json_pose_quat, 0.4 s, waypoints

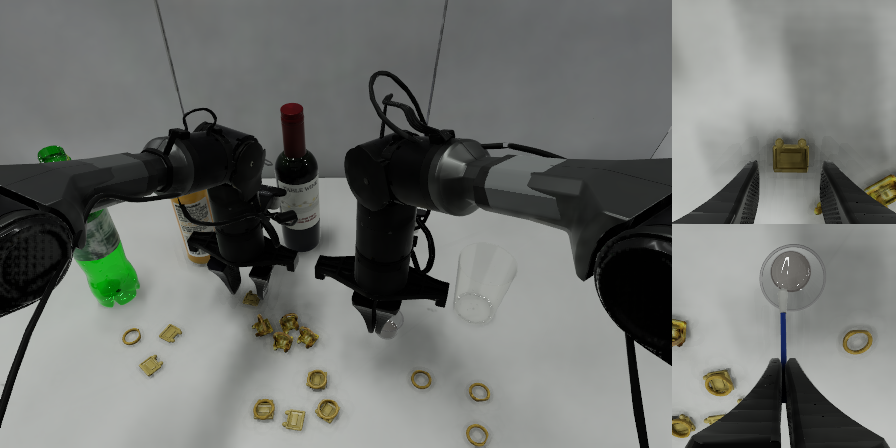R 333 -75 79, -4 0 -100, -29 -96 1, 1. L 420 95 34, -1 2 -100, -24 -97 -1, 34. Camera -8 -31 561, 72 1 -69, 1 -100 0
{"right": {"position": [0.333, -0.075, 0.079], "rotation": [0.000, 0.989, -0.147, -0.019], "gripper": 0.001}, "left": {"position": [0.420, 0.095, 0.034], "rotation": [0.007, -0.993, 0.120, 0.008], "gripper": 0.034}}

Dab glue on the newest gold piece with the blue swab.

{"right": {"position": [0.343, -0.084, 0.056], "rotation": [0.005, 0.991, -0.135, -0.019], "gripper": 0.000}}
